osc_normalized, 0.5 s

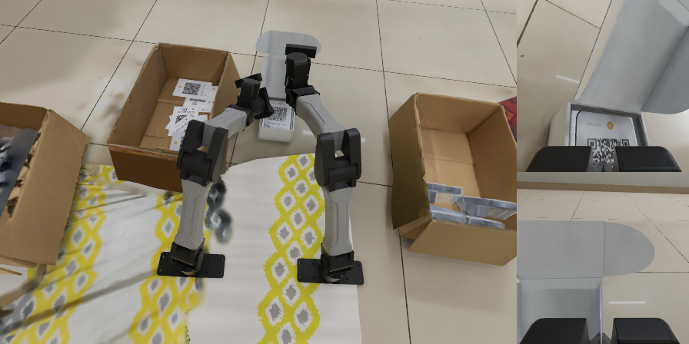R 633 -102 185, 95 -14 -29, -14 -99 3, 1. L 557 -21 78, 74 -45 -50, -15 -84 53, 0. Camera -147 22 878, 48 0 -88, 4 -100 2

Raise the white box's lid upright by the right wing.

[-0.106, -0.005, -0.021, -0.020, -0.279, 0.001, 1.00, 0.004, -0.001, 0.000, 0.000, -0.008, 0.000, 1.00]
